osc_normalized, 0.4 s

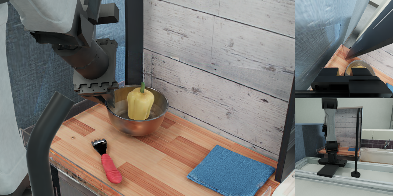R 338 166 46, 65 22 -73, 50 -85 19, 5. Camera -150 -364 487, 64 57 -51, 67 -75 0

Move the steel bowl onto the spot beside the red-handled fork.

[0.002, -0.002, 0.006, 0.003, -0.005, -0.006, 1.00]
